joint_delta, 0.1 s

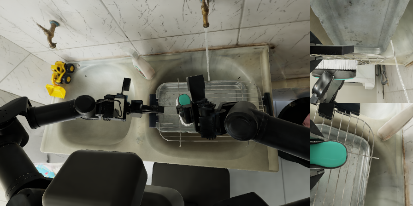R joints -42 -63 60 -137 -124 28 -57, 340 -89 147, 40 41 -82, 27 -91 -32, 47. L joints 98 122 64 -114 148 22 -6, 331 23 130, 4 -91 -42, 2 -42 91, 15. Camera 145 -196 867, 27 30 -91, 8 -95 -29

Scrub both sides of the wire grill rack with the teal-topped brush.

R527435493495509479540454 L501499499502498500500485
